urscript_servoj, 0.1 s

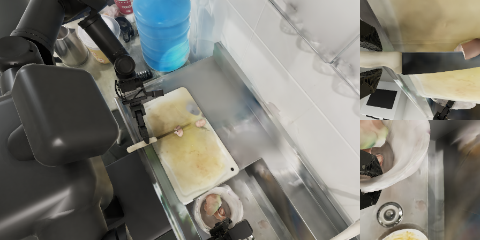R joints 3 -67 44 -105 -80 13 -30, 334 -363 61, 50 -1 -87, -1 -100 0, 9. L joints 101 117 45 -109 123 24 -17, 174 100 164, -17 -81 -57, 2 -58 81, 32. Camera 172 -211 1080, 18 33 -93, 88 -48 0
servoj([0.0547, -1.1685, 0.7621, -1.8248, -1.3926, 0.2266, -0.5306]) # right
rq_move(231) # right
servoj([1.7575, 2.0375, 0.7800, -1.9080, 2.1463, 0.4148, -0.2950]) # left
rq_move(169) # left

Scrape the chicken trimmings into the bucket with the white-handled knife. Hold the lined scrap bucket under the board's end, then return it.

servoj([0.0563, -1.1701, 0.7623, -1.8246, -1.3926, 0.2263, -0.5306]) # right
rq_move(255) # right
servoj([1.7921, 2.1132, 0.8056, -1.9369, 2.2027, 0.3552, -0.2308]) # left
rq_move(255) # left
